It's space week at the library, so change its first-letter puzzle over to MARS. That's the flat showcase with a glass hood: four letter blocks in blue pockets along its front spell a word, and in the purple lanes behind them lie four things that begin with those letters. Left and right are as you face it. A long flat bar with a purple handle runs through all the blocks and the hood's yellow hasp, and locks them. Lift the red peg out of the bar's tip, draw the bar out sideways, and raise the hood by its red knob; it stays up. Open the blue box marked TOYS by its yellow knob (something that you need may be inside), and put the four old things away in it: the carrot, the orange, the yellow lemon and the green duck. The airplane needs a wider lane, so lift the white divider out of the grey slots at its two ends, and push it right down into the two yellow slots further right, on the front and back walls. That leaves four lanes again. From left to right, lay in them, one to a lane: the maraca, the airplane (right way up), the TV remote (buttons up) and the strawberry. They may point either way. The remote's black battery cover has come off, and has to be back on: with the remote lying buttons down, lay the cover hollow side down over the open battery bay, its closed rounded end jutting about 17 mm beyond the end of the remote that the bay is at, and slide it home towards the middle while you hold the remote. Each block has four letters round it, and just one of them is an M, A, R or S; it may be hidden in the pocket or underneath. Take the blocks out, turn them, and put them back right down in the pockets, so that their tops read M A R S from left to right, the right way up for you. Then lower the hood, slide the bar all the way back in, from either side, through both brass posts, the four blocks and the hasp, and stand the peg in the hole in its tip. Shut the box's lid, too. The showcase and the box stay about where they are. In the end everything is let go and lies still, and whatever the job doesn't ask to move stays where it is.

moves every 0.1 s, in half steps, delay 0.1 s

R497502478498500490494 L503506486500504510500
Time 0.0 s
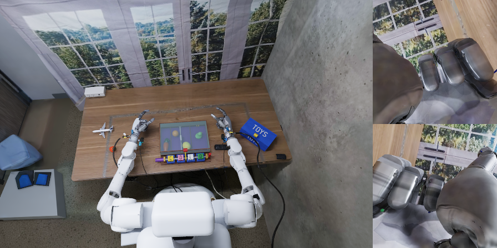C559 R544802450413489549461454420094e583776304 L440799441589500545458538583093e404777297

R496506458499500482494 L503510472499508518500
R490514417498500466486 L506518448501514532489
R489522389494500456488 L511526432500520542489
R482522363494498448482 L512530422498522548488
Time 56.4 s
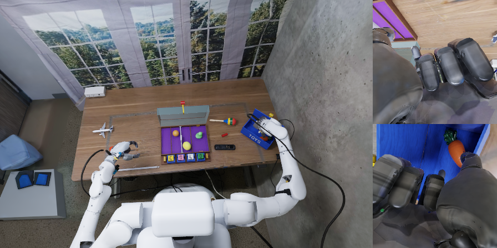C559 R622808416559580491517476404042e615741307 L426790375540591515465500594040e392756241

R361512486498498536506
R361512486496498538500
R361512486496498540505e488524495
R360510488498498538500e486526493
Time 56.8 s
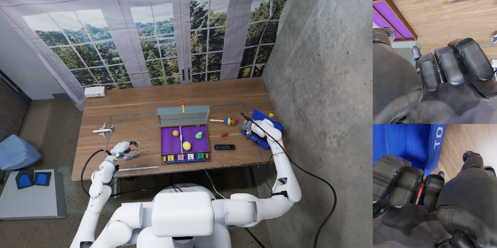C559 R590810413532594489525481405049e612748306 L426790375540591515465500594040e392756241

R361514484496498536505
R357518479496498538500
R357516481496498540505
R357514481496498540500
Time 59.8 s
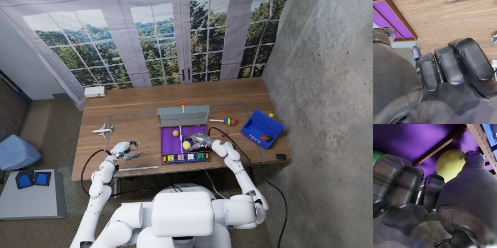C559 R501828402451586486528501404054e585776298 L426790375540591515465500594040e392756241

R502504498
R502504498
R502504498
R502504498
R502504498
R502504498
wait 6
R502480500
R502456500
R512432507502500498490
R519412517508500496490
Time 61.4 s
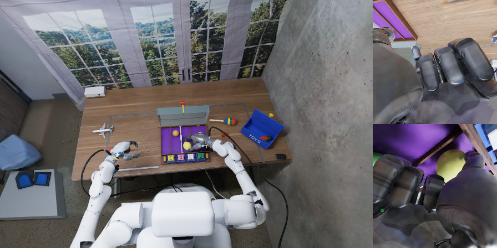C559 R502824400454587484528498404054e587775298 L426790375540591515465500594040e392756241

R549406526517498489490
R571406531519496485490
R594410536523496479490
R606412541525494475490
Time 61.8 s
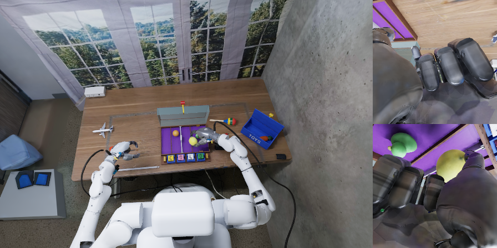C559 R514812403463592490530502405054e594771298 L426790375540591515465500594040e392756241

R614428543527494473490
R620442545527494473490
R624462544527494471490e556438501
R628476544527494469490e550440496
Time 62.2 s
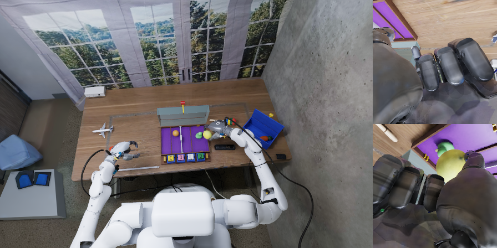C559 R537802411482598505535511407054e604762299 L426790375540591515465500594040e392756241

R628484540525494469490
R626486538525494471490
R624486538525494471490
R624486538523494471490
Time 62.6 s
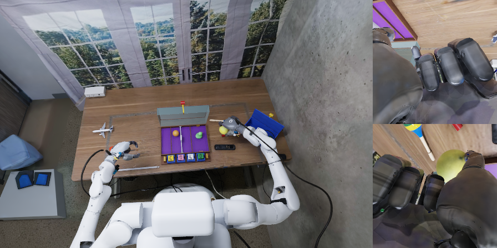C559 R564801418504597523543519412054e612752298 L426790375540591515465500594040e392756241

R622488538523494471490
R620488537525494471490
R619496535525494473490
R619502535523494473490
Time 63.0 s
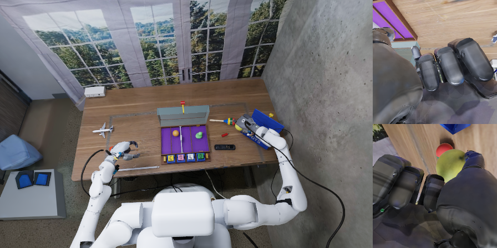C559 R590802426525589539552522417054e616745296 L426790375540591515465500594040e392756241

R611510533521496475490
R599514533521496477490
R569514523515496485490
R547510518510496490490
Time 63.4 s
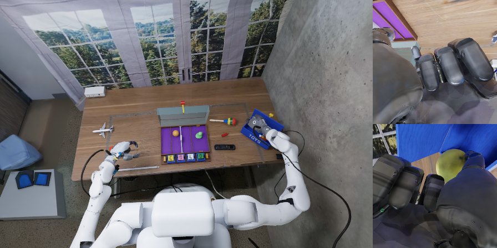C559 R614806432539576552559523422054e617743296 L426790375540591515465500594040e392756241

R517494515508496496490
R498488510
R488486509
R488486507
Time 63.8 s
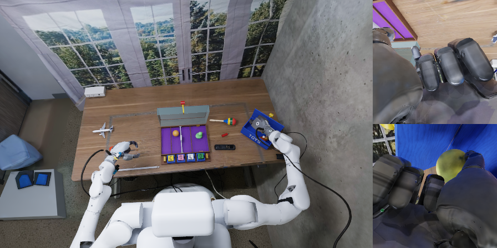C559 R619808433542573555560523424054e617743297 L426790375540591515465500594040e392756241

R488486507
R488486507
R490488508
R494490506
R496494504
hold
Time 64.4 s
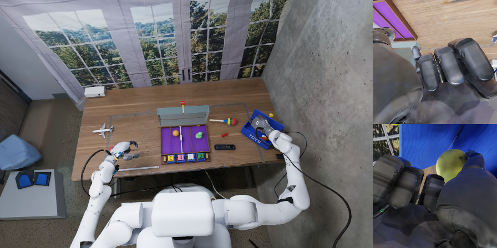C559 R618806434541572556561524424054e617742297 L426790375540591515465500594040e392756241

hold
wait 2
R508512506
R517522513
R520550511
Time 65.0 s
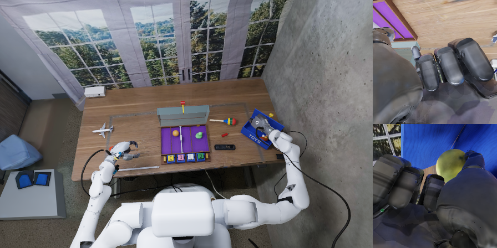C559 R618807435540572556561525425054e616743298 L426790375540591515465500594040e392756241

R512566509
R504576506
R504574506
R504558506
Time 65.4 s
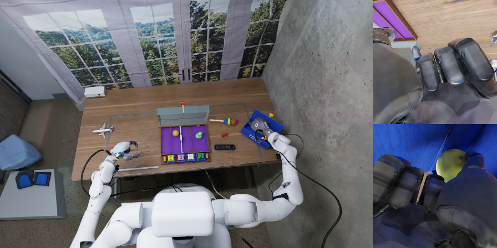C559 R621819437541572556561524425054e613748303 L426790375540591515465500594040e392756241

R504544504
R502524502500502500514
R502510500498502500510
R502504498498502500508
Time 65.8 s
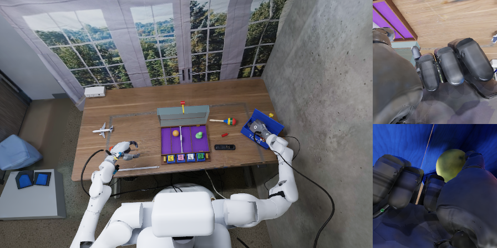C559 R621826437541572556560524424057e610751306 L426790375540591515465500594040e392756241

R502504498
R500504498
hold
hold
hold
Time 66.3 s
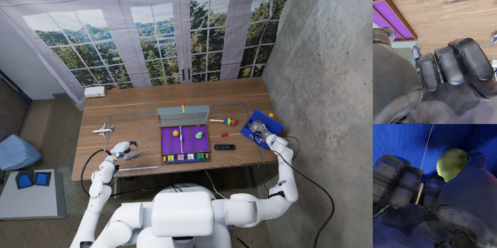C559 R621826437541573555560524424058e611750305 L426790375540591515465500594040e392756241

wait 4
R498474498
R496450496
R500424494
R500416492
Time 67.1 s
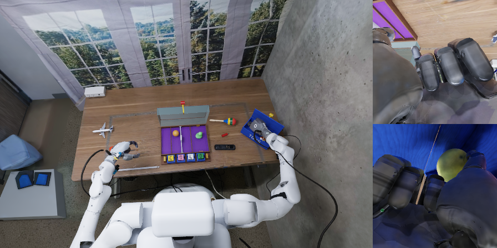C559 R620820437541573555559525423058e612748303 L426790375540591515465500594040e392756241

R489424485
R477434479498498500500
R446458460492500504500
R422470448490502506500
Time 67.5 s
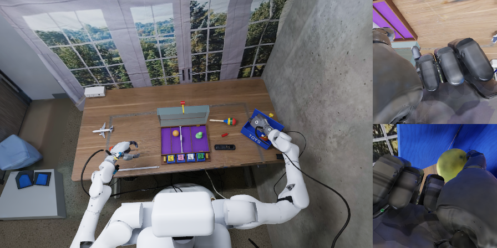C559 R616806434540574554558525423058e617742297 L426790375540591515465500594040e392756241

R393480439486500509500
R379484436483500511500
R368484450485500513500
R362490462485502513500
